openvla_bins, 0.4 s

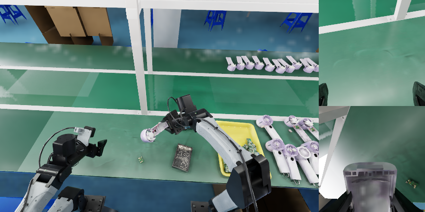R 28 94 754, -59 23 78, 45 89 7, 40. L -307 162 721, 22 -27 94, 96 21 -17, 91. Camera 832, 1 -63 -78

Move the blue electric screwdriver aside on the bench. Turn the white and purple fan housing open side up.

128 140 152 92 170 124 24 128 128 128 129 128 129 240
